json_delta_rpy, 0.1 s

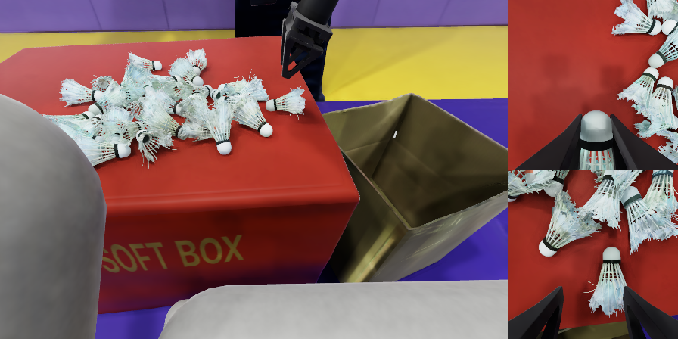R 535 -14 541, 1 36 -93, 100 -5 -1, 50. L 440 500 590, 46 6 -88, 20 -98 4, 22. Base. Camera 61 59 750, 69 -2 -72, -2 -100 0

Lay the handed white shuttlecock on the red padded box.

{"right": {"position": {"x": 5.3, "y": 4.3, "z": -6.9}, "rotation": {"roll": -1.7, "pitch": -0.2, "yaw": 0.6}, "grip": 0.57}, "left": {"position": {"x": 2.9, "y": 18.0, "z": -7.9}, "rotation": {"roll": 0.6, "pitch": 0.1, "yaw": 0.1}, "grip": 0.23}}
